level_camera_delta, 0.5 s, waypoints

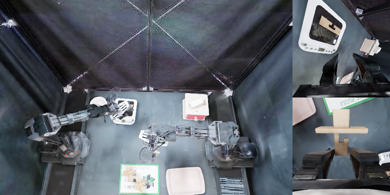R 50 1061 230, 4 100 -6, -94 6 33, 28. L -98 1126 432, 51 81 29, 72 -58 37, 49. Camera 1257, 0 90 43, 100 -1 0

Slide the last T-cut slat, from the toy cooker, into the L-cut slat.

R482499508508470537472 L496523544474463513501
